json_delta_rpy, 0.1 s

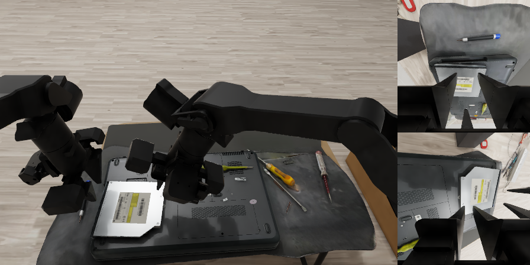R 300 84 107, 7 43 -90, 14 89 43, 15. L 320 226 100, -4 -20 -98, 99 -14 -1, 40. Camera -42 64 583, 71 -11 -70, -15 -99 0

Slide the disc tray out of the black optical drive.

{"right": {"position": {"x": 1.1, "y": 0.3, "z": -6.6}, "grip": 0.19}, "left": {"position": {"x": 2.1, "y": 2.7, "z": -6.6}, "rotation": {"roll": 0.0, "pitch": -0.2, "yaw": -0.3}}}
